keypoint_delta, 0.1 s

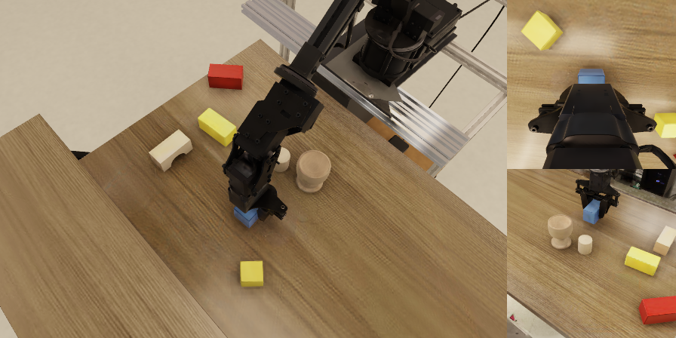R 5 504 208, 0 100 0, -75 0 66, 29. Camera 546, 0 89 46, 100 0 0

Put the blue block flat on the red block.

R491479536473500515521500480
